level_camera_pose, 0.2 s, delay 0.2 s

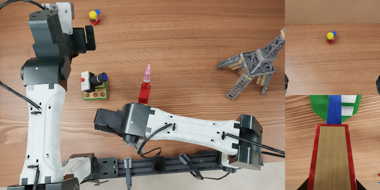R -12 717 170, 8 90 44, -98 0 18, 31. L -210 564 381, -2 58 81, 100 0 2, 88. Camera 883, -1 95 31, 100 1 0
R497679292508590544402500518031 L447641345498558581600500502088

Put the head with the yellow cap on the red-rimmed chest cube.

R499682294509587549402501518015
